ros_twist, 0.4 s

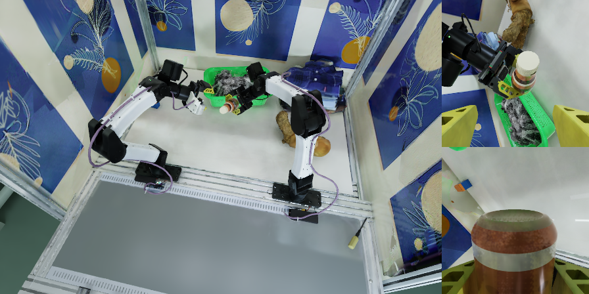R 308 35 189, -3 72 -69, -49 -62 -62, 52. L 216 115 293, 37 -77 -52, -42 36 -83, 66. Camera -502 -85 981, 58 12 -81, 20 -98 0

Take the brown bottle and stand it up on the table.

right_twist: {linear: {x: 0.001, y: 0.002, z: -0.001}, angular: {x: -0.01, y: 0.00, z: 0.01}}
right_gripper: {position: 0.012}
left_twist: {linear: {x: -0.002, y: 0.001, z: 0.003}, angular: {x: -0.01, y: -0.01, z: -0.01}}
left_gripper: {position: 0.066}
